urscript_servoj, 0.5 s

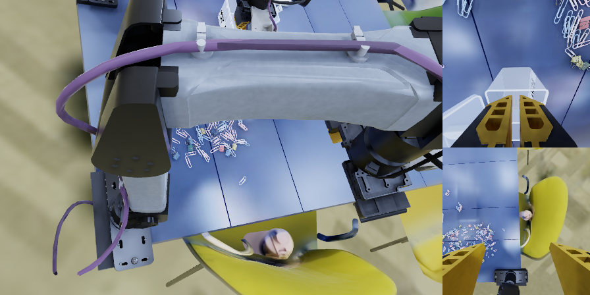R joints -13 77 96 -83 -6 -11, 276 -353 304, 46 1 -89, 0 -100 -2, 93. L joints -25 118 92 -65 0 69, 352 149 65, -1 1 -100, -100 7 1, 6. Camera -91 -434 626, 43 34 -84, 90 -22 38
servoj([-0.2225, 1.3521, 1.6838, -1.4422, -0.1128, -0.1859]) # right
rq_move(0) # right
servoj([-0.4341, 2.0551, 1.6076, -1.1337, -0.0067, 1.2057]) # left
rq_move(238) # left

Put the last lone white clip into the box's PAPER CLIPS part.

servoj([-0.4346, 2.0513, 1.6014, -1.1317, -0.0074, 1.2052]) # left
rq_move(196) # left
